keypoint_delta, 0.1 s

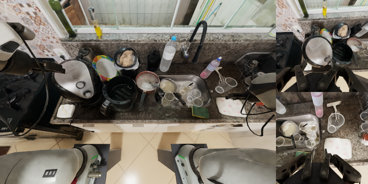R 602 564 269, 1 94 33, 100 2 -9, 42. L -361 319 280, 1 87 49, 100 0 -3, 88. Camera 716, 0 87 49, 100 0 0

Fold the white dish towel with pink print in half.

R517537508499503493508501492
